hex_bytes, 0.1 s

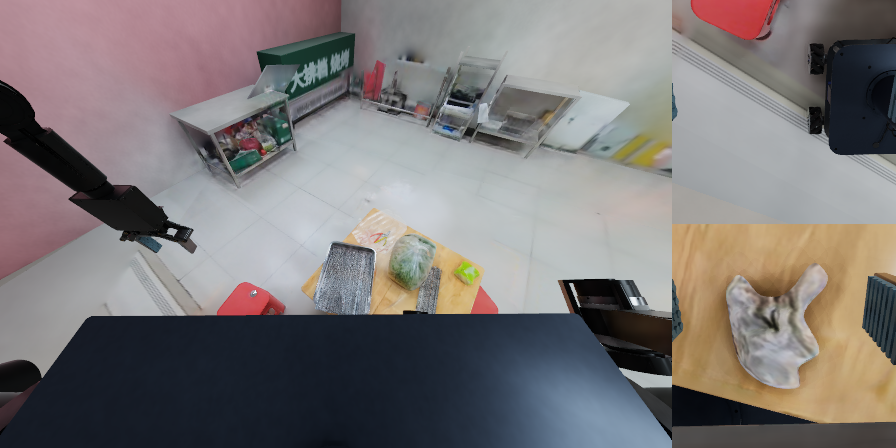R 247 966 108, 7 98 17, 93 0 -35, 76. L -425 439 255, 0 100 -1, 100 0 -2, 84. Base. Camera 1035, 0 79 61, 100 0 0

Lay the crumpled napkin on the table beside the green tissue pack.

7A07FD8577FE7FE8170C8800800800800800800000800800800
